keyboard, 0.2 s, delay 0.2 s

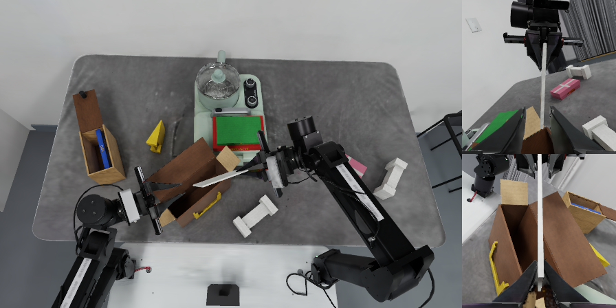R 52 670 233, -88 45 -11, -31 -39 86, 3. L -104 669 182, 94 -3 34, 33 36 -87, 18. Camera 941, 4 92 39, 100 -4 0

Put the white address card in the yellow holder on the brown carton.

R> x3
